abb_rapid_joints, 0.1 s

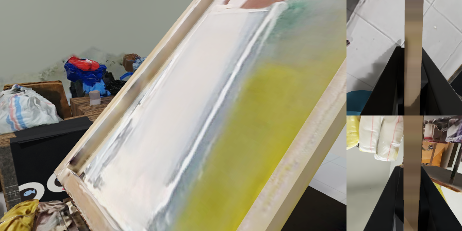R joints 75 -54 19 86 43 43 -42, 182 -227 484, 67 73 -14, -74 65 -16, 6. L joints -21 71 45 -76 76 -54 80, 604 306 701, 28 8 -96, 74 -65 16, 6. Camera 940 1679 1394, -32 -88 -34, -94 34 0
T_ROB_R: MoveAbsJ [75.4,-54.1,18.9,85.9,42.8,43.2,-42.4], vmax, fine, tool0;
T_ROB_R: g_MoveTo 5.9;
T_ROB_L: MoveAbsJ [-20.8,70.7,44.5,-76.4,76.0,-53.7,79.8], vmax, fine, tool0;
T_ROB_L: g_MoveTo 5.7;

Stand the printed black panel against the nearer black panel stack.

T_ROB_R: MoveAbsJ [74.6,-53.6,18.6,85.2,42.7,44.5,-41.7], vmax, fine, tool0;
T_ROB_R: g_MoveTo 0.0;
T_ROB_L: MoveAbsJ [-20.0,73.0,44.3,-74.6,74.8,-54.6,80.1], vmax, fine, tool0;
T_ROB_L: g_MoveTo 0.0;
